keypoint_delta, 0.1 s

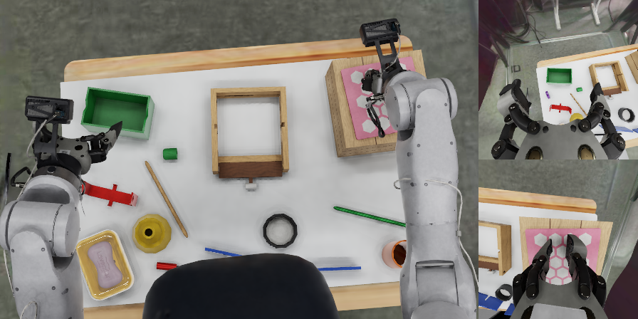R 279 1213 383, -9 87 49, 98 -1 19, 26. L -273 1060 251, 6 59 80, 100 -1 -7, 121. Camera 1345, 0 99 17, 100 0 0

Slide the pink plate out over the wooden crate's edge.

R492494526494499501502499503
